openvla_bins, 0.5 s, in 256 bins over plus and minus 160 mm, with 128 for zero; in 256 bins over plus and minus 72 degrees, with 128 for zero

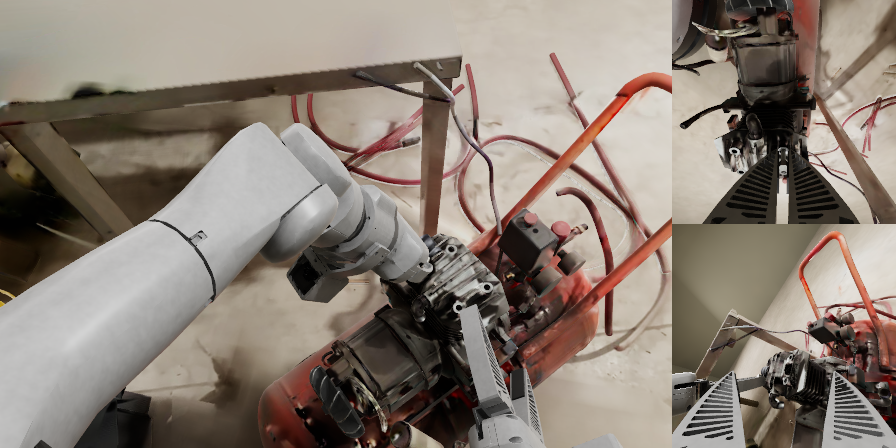R 186 143 652, 5 -62 79, 58 66 48, 118. L 110 52 744, 45 24 86, -53 -71 47, 11. Camera 1353, -10 -50 -86

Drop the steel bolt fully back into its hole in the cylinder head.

128 128 128 128 128 128 255 128 129 131 128 128 128 11
